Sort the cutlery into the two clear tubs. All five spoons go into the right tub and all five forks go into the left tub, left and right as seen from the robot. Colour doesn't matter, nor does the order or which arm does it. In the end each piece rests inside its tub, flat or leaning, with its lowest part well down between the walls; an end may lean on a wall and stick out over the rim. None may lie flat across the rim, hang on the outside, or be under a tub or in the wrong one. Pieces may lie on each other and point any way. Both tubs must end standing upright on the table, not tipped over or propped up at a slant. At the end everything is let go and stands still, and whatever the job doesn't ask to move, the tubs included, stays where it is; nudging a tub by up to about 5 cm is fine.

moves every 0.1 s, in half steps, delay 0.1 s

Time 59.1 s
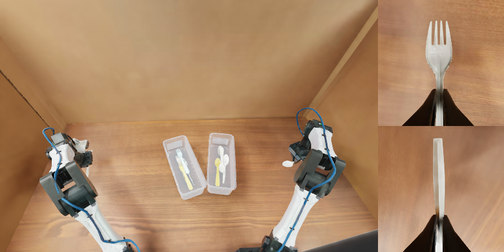C548 R638700370510600501533498406007 L376700367493593535597498522008

R500488504 L498490500
L500506498
L500508498
L500508498
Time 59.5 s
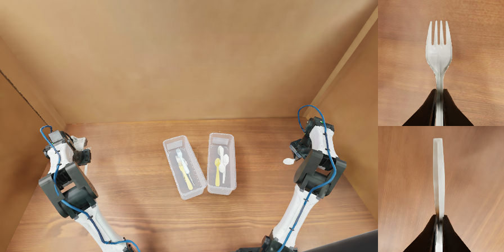C548 R638698371511599503533499406007 L376698367493593536597499522008

R498504498 L500506498
L500506500
L500506500
L500504500
L500504500
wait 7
R460490499498484502494 L544484503
R422478500496468502494 L590466505
R384464501494452504494 L632436510
R369454504496444504494 L645404521508498507494
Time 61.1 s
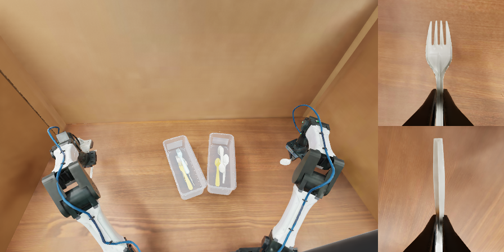C548 R631696371509600501541497409007 L386700366496595532598497521008

R369454502496440504494 L643396517508494507494
R370460498494440506494 L642408507504490504494
R368468498493440508494 L642426503498484504494
R366474500493440508494 L642434503494482504494
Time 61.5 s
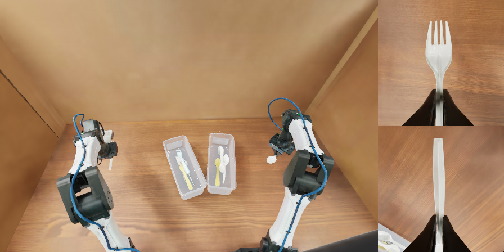C548 R608688372508600501567495426007 L413686370495594535599499517008

R364484499495438508494 L644446503494478506494
R362490499495438510494 L639446515499478508494
R360496497495440510494 L639448521505476508494
R360500497495440510494 L641456523505476508494
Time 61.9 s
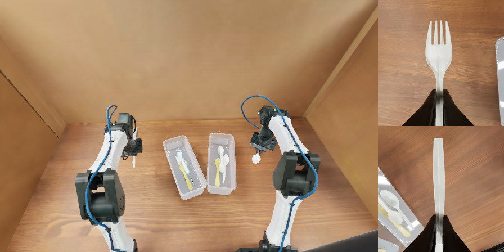C548 R584685372506600500588495453007 L441682369493596525598502518008

R360500499497442510494 L643470521501474508494
R359500501497444510494 L645486523499474508494
R363514507499464510494 L645504523497474508494
R367534514499482508494 L644508525498474506494
